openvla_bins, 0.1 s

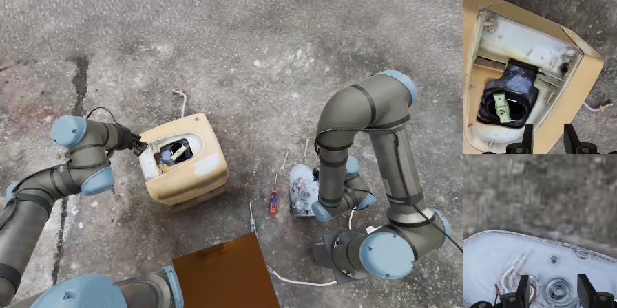R 415 150 1187, 0 36 93, 41 85 -33, 49. L -321 -43 881, 18 4 98, -71 -69 16, 32. Camera 1245, 0 -36 -93

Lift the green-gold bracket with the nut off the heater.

128 128 128 128 128 128 145 144 136 142 125 130 125 93
